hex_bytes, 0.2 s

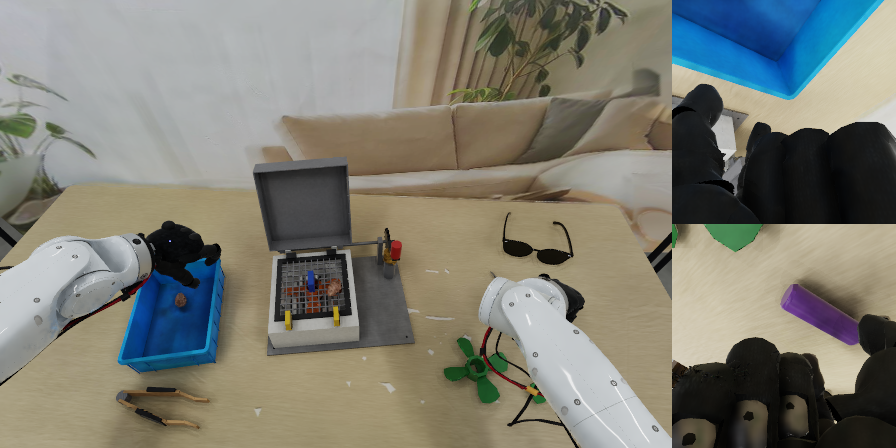R 360 676 372, -8 95 29, -96 0 -27, 39, tips -23 -106 223, -16 -165 199, -1 -115 125, 6 -114 112, 16 -123 108. L -306 591 426, 23 97 -6, 29 -1 96, 35, tips -11 123 209, 1 163 195, 0 121 121, 2 119 99, 18 123 95. Camera 721, -4 74 68, 100 5 0

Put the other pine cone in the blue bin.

8008008008008008008C780080080080080080080080080080080080080080080058B88384178D79568191D7DB7E28067E982C815800800800800800800800800800
